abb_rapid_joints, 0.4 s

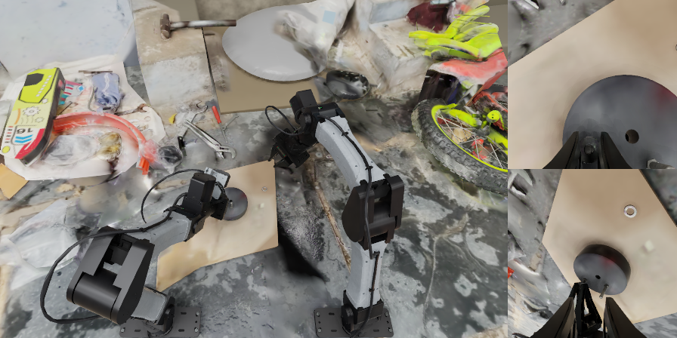R joints 17 117 112 -71 -26 62, 402 -46 173, 8 49 -87, -64 -64 -43, 21. L joints -21 83 34 5 0 0, 341 117 66, 67 -26 -70, -37 -93 0, 15. Camera -133 35 907, 57 -2 -82, 0 -100 3
T_ROB_R: MoveAbsJ [17.3,116.7,112.1,-70.9,-26.5,61.8], vmax, fine, tool0;
T_ROB_R: g_MoveTo 20.7;
T_ROB_L: MoveAbsJ [-21.2,82.9,33.6,5.0,0.2,0.4], vmax, fine, tool0;
T_ROB_L: g_MoveTo 14.5;

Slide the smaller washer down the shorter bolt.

T_ROB_R: g_MoveTo 21.5;
T_ROB_L: MoveAbsJ [-21.1,83.5,32.8,6.2,0.3,0.4], vmax, fine, tool0;
T_ROB_L: g_MoveTo 10.0;
